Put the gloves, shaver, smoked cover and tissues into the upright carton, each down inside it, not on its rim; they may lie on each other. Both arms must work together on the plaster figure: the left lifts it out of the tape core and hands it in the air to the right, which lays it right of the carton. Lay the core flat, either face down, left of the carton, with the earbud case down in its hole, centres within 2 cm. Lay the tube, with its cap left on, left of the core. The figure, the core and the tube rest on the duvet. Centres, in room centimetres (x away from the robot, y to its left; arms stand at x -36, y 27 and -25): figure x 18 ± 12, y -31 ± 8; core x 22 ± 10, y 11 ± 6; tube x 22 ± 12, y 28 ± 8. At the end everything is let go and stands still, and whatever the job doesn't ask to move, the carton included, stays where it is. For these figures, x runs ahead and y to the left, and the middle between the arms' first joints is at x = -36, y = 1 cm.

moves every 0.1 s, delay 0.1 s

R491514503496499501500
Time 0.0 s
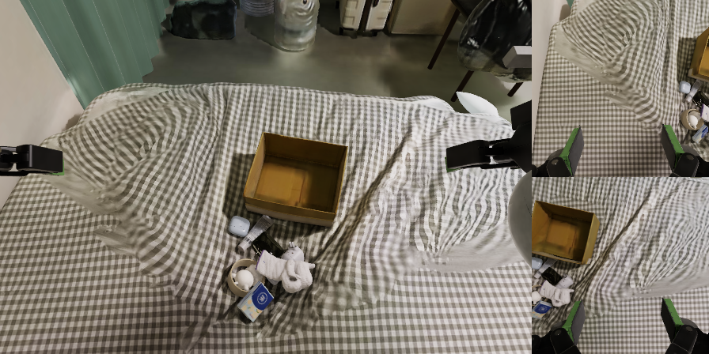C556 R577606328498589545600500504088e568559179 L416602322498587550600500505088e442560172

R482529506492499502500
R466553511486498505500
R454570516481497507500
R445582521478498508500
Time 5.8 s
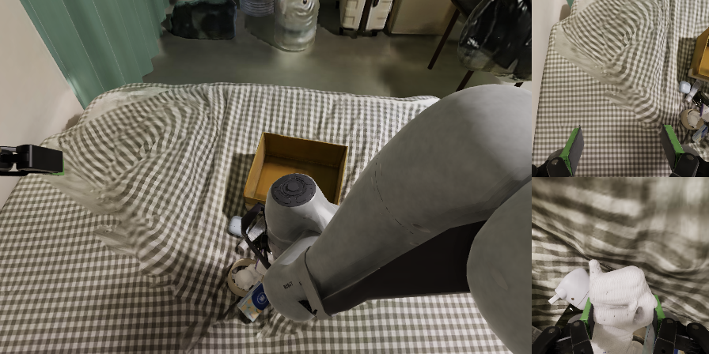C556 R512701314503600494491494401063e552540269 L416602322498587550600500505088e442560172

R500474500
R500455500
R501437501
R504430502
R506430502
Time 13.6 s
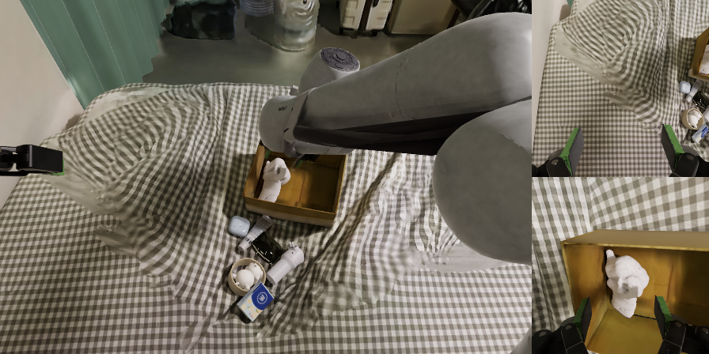C556 R507675379477597508596524485061e556547283 L416602322498587550600500505088e442560172

R487485430500464490500
R486501425500458489500
R484507423500455488500
R483507425500454489500
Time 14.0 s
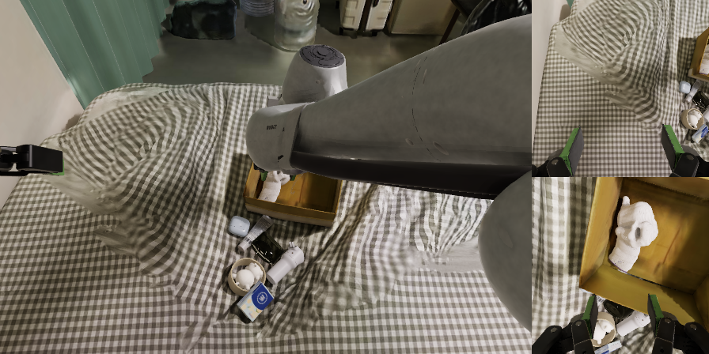C556 R503673355489599499596511526061e555540269 L416602322498587550600500505088e442560172

R482505426500454489500
R486517439500456490500
R490530451500458490500
R494540472500466493500
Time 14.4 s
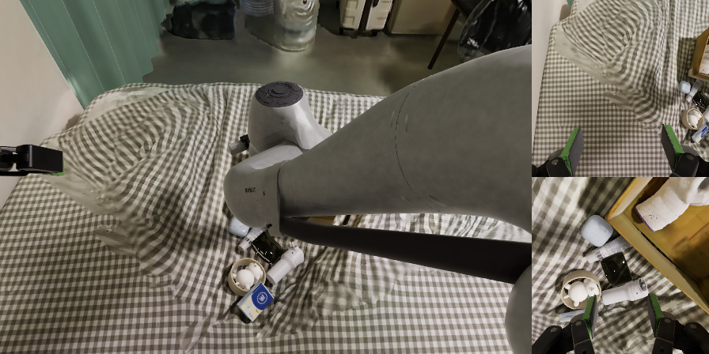C556 R501678335504600497578499563061e553539265 L416602322498587550600500505088e442560172

R495546488499473496500
R491536501499483500500
R489525506499489502500
R488514509499493503500
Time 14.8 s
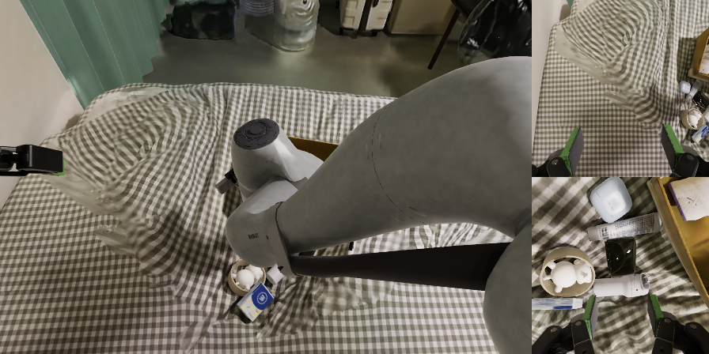C556 R503687332509599496568496573061e552540267 L416602322498587550600500505088e442560172

R487505510500495504500
R486501511501496504500
R485501510501496504500
R488502508500497503500
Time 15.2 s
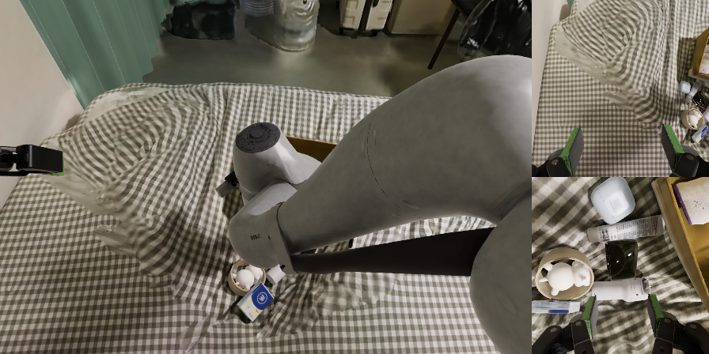C556 R502687333508600498566497575061e551541270 L416602322498587550600500505088e442560172

R491504504
R494504502
R497503500
R499501499
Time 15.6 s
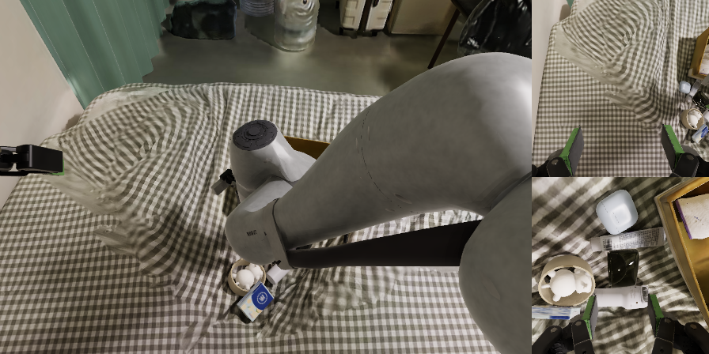C556 R500688335507600497564498577061e551541271 L416602322498587550600500505088e442560172

hold
R500498498
R500498498
R500498498
